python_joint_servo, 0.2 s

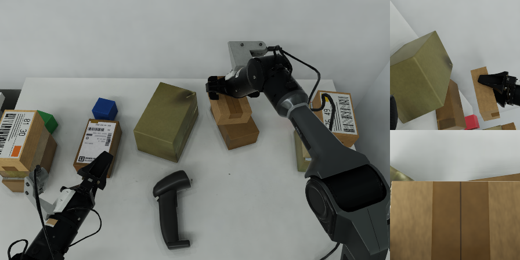R joints 18 120 -108 7 50 6, 508 -112 161, 48 23 -85, 20 -97 -15, 80. L joints -36 65 -9 -19 -47 -58, 280 165 184, 93 -35 -12, -4 -41 91, 93. Camera -19 -9 779, 55 -3 -83, -1 -100 3
right.servo_j([0.312, 2.086, -1.884, 0.114, 0.881, 0.102])
right.gripper.move(0.080)
left.servo_j([-0.623, 1.131, -0.161, -0.328, -0.822, -1.013])
left.gripper.move(0.093)

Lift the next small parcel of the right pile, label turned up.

right.servo_j([0.352, 1.999, -1.835, 0.198, 0.880, 0.217])
right.gripper.move(0.039)
left.servo_j([-0.652, 1.100, -0.185, -0.347, -0.852, -1.115])
left.gripper.move(0.094)
